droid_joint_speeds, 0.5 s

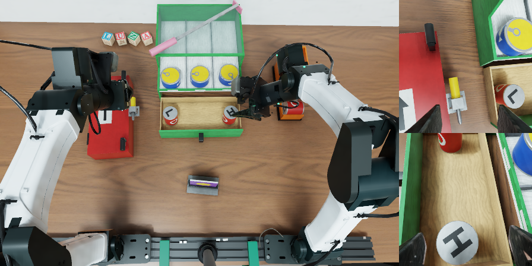R joints 7 115 80 -42 -48 -81, 391 -81 109, 6 74 -67, 100 1 9, 67. L joints 1 85 66 -36 14 -1, 385 225 182, 54 -23 -81, -9 -97 22, 46. Camera 72 39 785, 32 -2 -95, 0 -100 3

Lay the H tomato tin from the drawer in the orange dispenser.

[-0.01, -0.01, -0.06, 0.03, -0.05, 0.05, 0.29, 0.34, -0.94, -1.02, 0.98, 0.96, 0.49, 0.00]
